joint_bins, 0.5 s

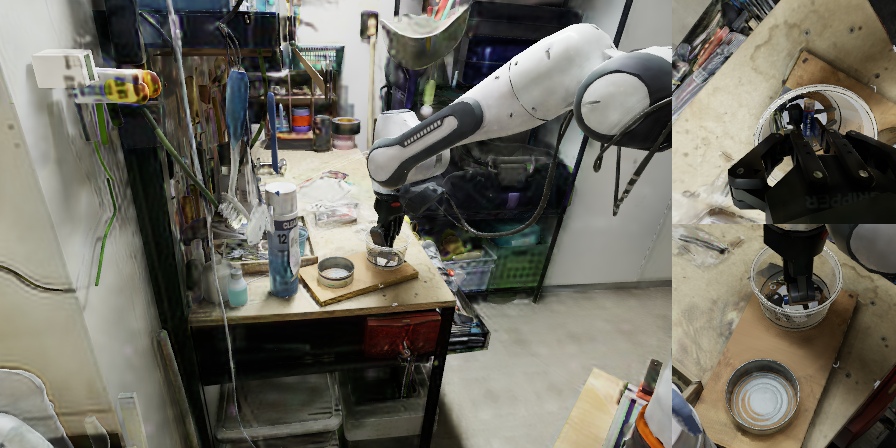R joints -6 18 -2 -108 2 127 -20, 618 -85 47, 0 0 -100, -17 98 0, 22. Camera 85 634 561, 63 -64 -44, -71 -71 1

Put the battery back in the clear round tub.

128 105 127 143 126 90 129 76
